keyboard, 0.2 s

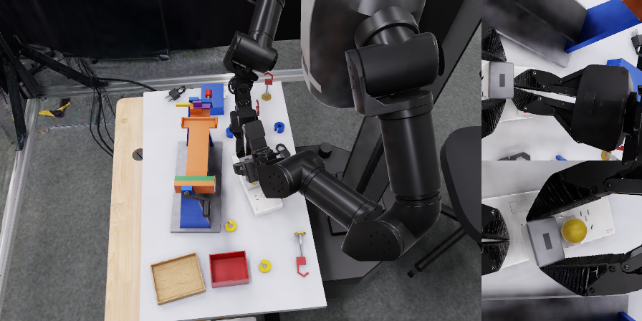R 12 1155 727, 4 88 -47, -100 0 -10, 0. L 15 1106 691, -23 77 60, 94 0 35, 40. Camera 1192, 0 85 53, 100 0 0

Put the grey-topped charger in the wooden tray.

L> r6 x11
